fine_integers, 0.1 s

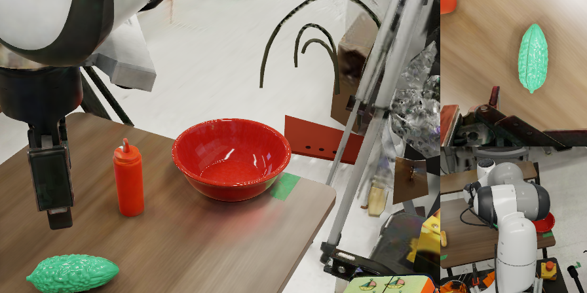R 618 23 129, 0 0 -100, -72 70 0, 88. Camera 200 389 556, 43 -70 -56, -85 -52 0
61801,2257,12886,-12223,28929,26,8756

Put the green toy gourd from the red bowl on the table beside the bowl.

61901,2324,12674,-12224,28942,43,8787
